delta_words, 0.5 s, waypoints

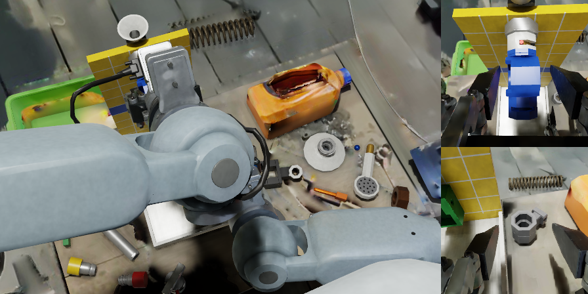R 4 900 386, -20 53 82, 97 1 23, 55. L -96 654 366, -27 71 65, 94 4 34, 50. Camera 984, 0 92 38, 100 0 0

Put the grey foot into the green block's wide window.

R left 2 down 20 away 1 tipaway 2 cw 2 close 1 L left 1 down 1 near 2 tipaway 0 open 1
